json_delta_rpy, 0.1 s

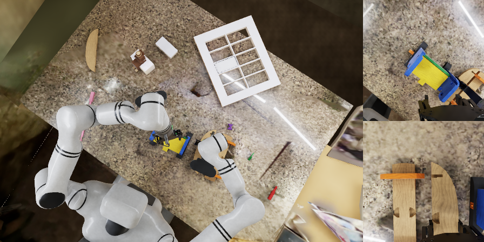R 355 -140 43, 0 0 -100, -9 100 0, 49. L 306 -6 224, -13 -18 -97, 69 -73 5, 61. Camera 292 -54 1163, 10 5 -99, 48 -88 1

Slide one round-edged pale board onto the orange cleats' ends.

{"right": {"position": {"x": -0.4, "y": -0.8, "z": -1.8}, "grip": 0.12}, "left": {"position": {"x": 0.4, "y": 0.4, "z": -0.2}, "grip": 1.00}}
